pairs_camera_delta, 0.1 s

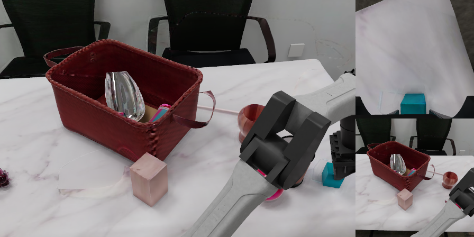R 382 121 795, 33 75 57, -24 65 -72, 48. Camera 675, 0 -74 -68

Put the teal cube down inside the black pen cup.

position x=-1 y=-1 z=+1 rotation rx=+0.0 ry=-0.3 rz=+0.4 grip=-44
